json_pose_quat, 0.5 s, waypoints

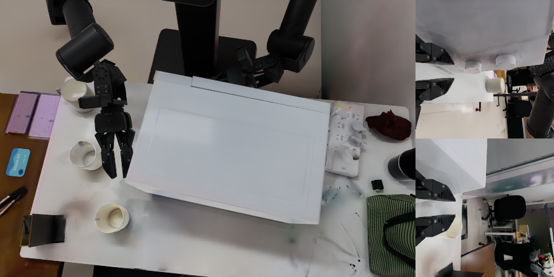R 492 -74 189, 89 27 -36, 25 -96 -10, 27. L 185 70 82, 37 -87 -31, -93 -36 -11, 27. Camera 561 173 915, -27 -5 -96, -20 98 0
{"right": {"position": [0.492, -0.074, 0.189], "rotation": [0.112, -0.822, -0.076, -0.554], "gripper": 0.027}, "left": {"position": [0.185, 0.070, 0.082], "rotation": [0.295, 0.650, -0.485, 0.506], "gripper": 0.027}}

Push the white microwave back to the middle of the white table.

{"right": {"position": [0.496, -0.064, 0.175], "rotation": [0.114, -0.819, -0.075, -0.558], "gripper": 0.028}, "left": {"position": [0.190, 0.070, 0.084], "rotation": [0.291, 0.643, -0.496, 0.506], "gripper": 0.028}}
